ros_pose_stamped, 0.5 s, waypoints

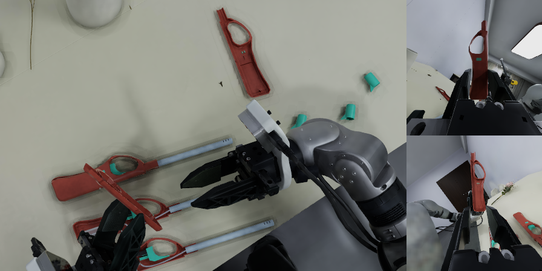R 231 -48 175, 19 95 26, 85 -2 -53, 24. L 251 24 196, 41 -72 57, -86 -9 50, 29. Camera 157 -11 827, 19 -12 -97, -54 -84 0
right_pose: {position: {x: 0.2309, y: -0.0483, z: 0.1753}, orientation: {x: -0.561, y: -0.235, z: -0.442, w: 0.659}}
right_gripper: {position: 0.0244}
left_pose: {position: {x: 0.2509, y: 0.0238, z: 0.1961}, orientation: {x: 0.457, y: -0.094, z: 0.581, w: 0.667}}
left_gripper: {position: 0.0289}

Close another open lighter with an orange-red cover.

right_pose: {position: {x: 0.2302, y: -0.0729, z: 0.1198}, orientation: {x: -0.644, y: -0.364, z: -0.416, w: 0.528}}
right_gripper: {position: 0.0237}
left_pose: {position: {x: 0.2624, y: 0.0403, z: 0.1399}, orientation: {x: 0.557, y: -0.361, z: 0.486, w: 0.569}}
left_gripper: {position: 0.0171}
